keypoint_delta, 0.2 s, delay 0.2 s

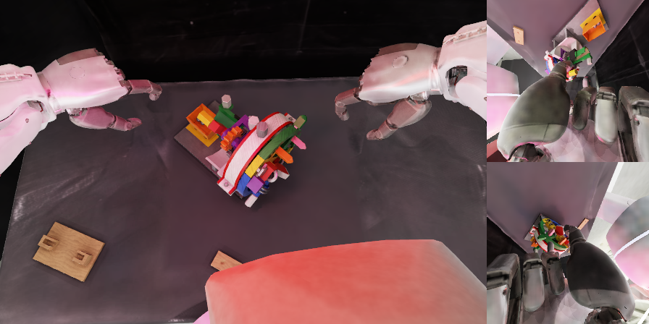R 202 526 279, -8 99 -7, 73 1 -69, 42, tips -51 -68 200, -48 -120 200, -25 -78 97, -5 -81 91, 14 -87 81. L -181 536 315, 37 90 21, 56 -40 73, 42, tips -50 69 198, -48 120 198, -27 76 99, -5 79 94, 13 84 84. Camera 803, 0 93 37, 100 0 0

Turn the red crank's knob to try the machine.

done
